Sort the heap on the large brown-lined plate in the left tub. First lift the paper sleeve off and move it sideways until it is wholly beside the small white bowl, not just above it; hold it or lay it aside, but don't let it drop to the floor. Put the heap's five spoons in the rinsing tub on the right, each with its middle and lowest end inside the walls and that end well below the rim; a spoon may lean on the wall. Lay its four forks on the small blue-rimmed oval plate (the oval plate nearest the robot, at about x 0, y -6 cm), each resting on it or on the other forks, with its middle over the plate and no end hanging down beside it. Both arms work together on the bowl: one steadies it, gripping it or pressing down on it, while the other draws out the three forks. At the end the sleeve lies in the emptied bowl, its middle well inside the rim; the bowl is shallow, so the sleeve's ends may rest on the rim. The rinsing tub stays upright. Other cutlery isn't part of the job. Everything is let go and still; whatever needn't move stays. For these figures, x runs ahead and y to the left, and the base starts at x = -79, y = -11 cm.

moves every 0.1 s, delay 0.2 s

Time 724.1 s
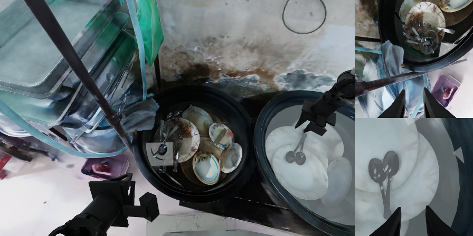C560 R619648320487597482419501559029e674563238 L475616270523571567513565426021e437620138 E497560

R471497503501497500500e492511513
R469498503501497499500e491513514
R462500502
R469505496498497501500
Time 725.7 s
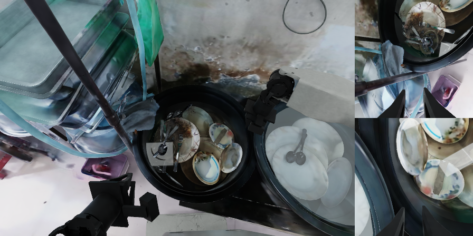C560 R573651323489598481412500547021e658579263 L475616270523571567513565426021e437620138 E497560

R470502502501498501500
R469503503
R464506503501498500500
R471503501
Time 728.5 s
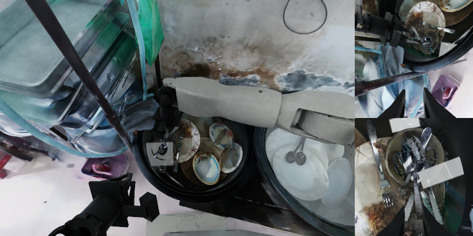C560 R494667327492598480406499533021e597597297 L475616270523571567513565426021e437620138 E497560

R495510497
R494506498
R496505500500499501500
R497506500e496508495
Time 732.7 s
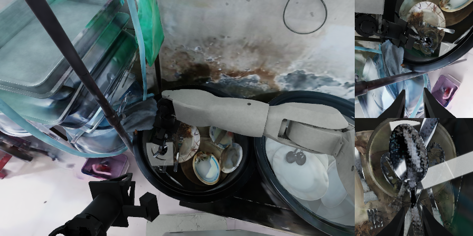C560 R493683327493598481406499534021e593604293 L475616270523571567513565426021e437620138 E497560

R499504497
R499505498
R499503498
R499502497
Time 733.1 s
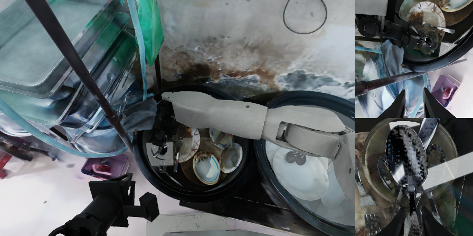C560 R492684327492598481406499534021e592606292 L475616270523571567513565426021e437620138 E497560

R499500498500499500494
R499499498500499500494
R500499499500500500490
R500499499500500500492
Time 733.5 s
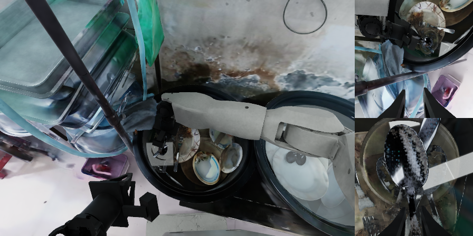C560 R492685326493598480406500533016e592607292 L475616270523571567513565426021e437620138 E497560

R500499500500500500493
R500499500500500500495
R500498499500500500495
R500498500500500500495
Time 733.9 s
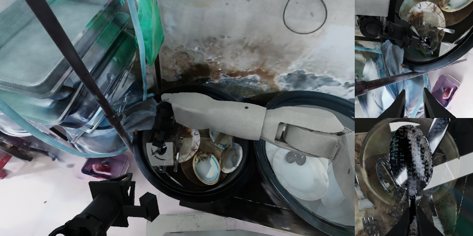C560 R492686326493598480406500533009e592607292 L475616270523571567513565426021e437620138 E497560

R500499500500500500504
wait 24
R501489501
R502481502
R510466503
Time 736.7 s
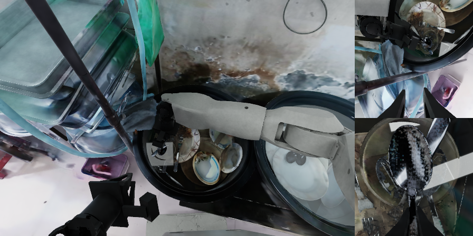C560 R492685326493598480406499533009e592606292 L475616270523571567513565426021e437620138 E497560

R520457504
R536455512501503500500
R547462514501505499500
R549475510500505499500
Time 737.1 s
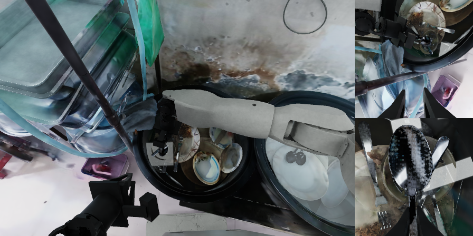C560 R495675323493598479405499531009e597604292 L475616270523571567513565426021e437620138 E497560

R545481509500505499500
R538485506500504499500
R537483505500504500500
R537482506500504500500e534479495
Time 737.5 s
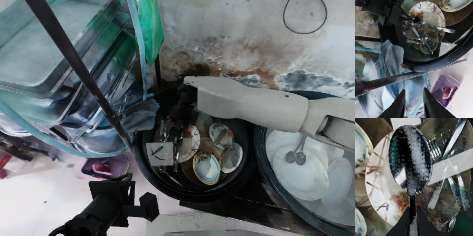C560 R512665328492598481407500537009e613597291 L475616270523571567513565426021e437620138 E497560

R536481506500504500500e532478495
R539480511501505499500
R538480510501505500500
R534482506500504500500
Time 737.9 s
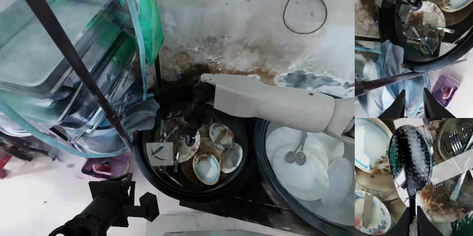C560 R522662326492598479408500540009e623593289 L475616270523571567513565426021e437620138 E497560

R524488504
R519489504
R517489503500502500500e514485498
R516488503e514483498
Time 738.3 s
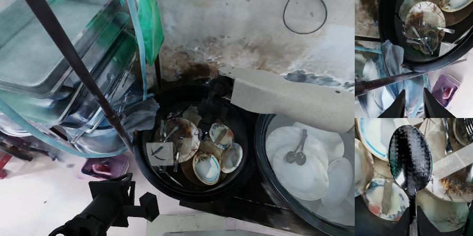C560 R535657329491598481411501545009e633588285 L475616270523571567513565426021e437620138 E497560

R517488507
R514490506
R511492503500502500500
R509493501
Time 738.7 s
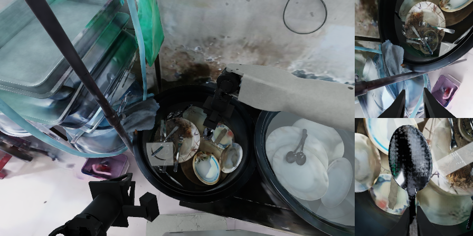C560 R540654330491598481411500546009e637584284 L475616270523571567513565426021e437620138 E497560

R508493501
R508493502
R508493503e507488500
R506494502e505489500
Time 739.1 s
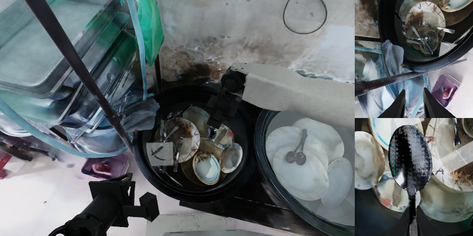C560 R543653330491598481412500547009e639583283 L475616270523571567513565426021e437620138 E497560

R503492504
R501493503
R501495501
R501496501
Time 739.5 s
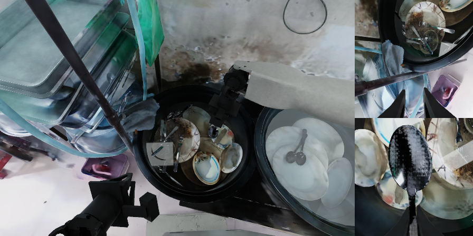C560 R545652330491598481412501547009e640581283 L475616270523571567513565426021e437620138 E497560

R501496501
R501497501
R501497501
R501498500
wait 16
R514496499500502500500
R529494498
R540494499500503500500
R543495500500504500500
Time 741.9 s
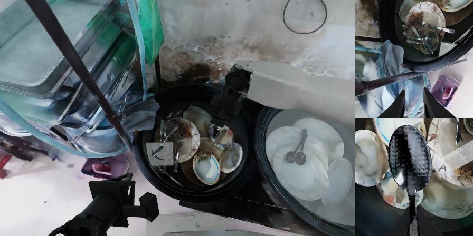C560 R545651330490598481412500548009e641580282 L475616270523571567513565426021e437620138 E497560

R541494499500504500500
R538493498500504500500
R538494498501503500500
R539494498501503500500
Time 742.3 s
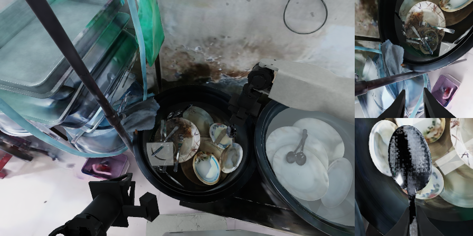C560 R563649329490598481414501551009e652576273 L475616270523571567513565426021e437620138 E497560

R539494498500503500500
R540494499500504500500
R539495498500504500500
R539495497500504500500
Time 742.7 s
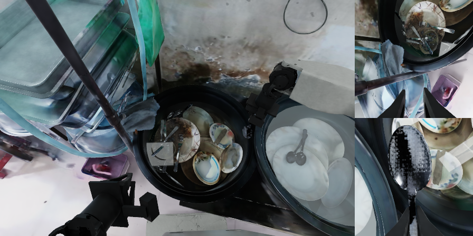C560 R577647327489598482416501554009e660572264 L475616270523571567513565426021e437620138 E497560

R539496497
R539497498
R539498497501502500500
R539498497
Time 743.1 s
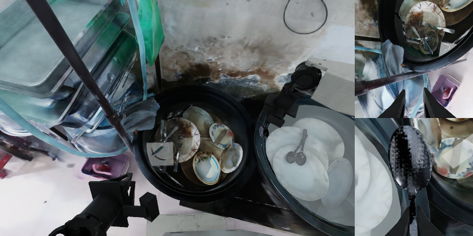C560 R590646326488598482418501557009e666568256 L475616270523571567513565426021e437620138 E497560

R541499497500503500500
R540500497
R540502497
R539503496500502500500
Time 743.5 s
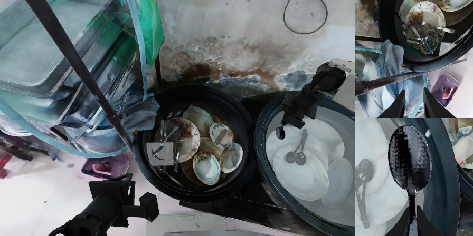C560 R606645324488598483419500558009e671564246 L475616270523571567513565426021e437620138 E497560

R540504496
R537511495500503499500
R535518495
R532523494
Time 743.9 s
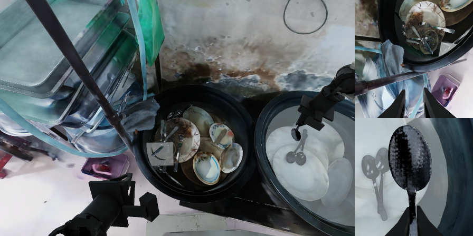C560 R620646323486598484420499560009e674562240 L475616270523571567513565426021e437620138 E497560

R526529493
R520532495
R515532495e498511499
R510522496e498510499
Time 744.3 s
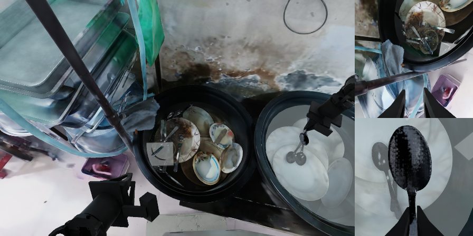C560 R631655322487598485421499561009e675562236 L475616270523571567513565426021e437620138 E497560

R505522496
R504524494
R504521495
R504514498
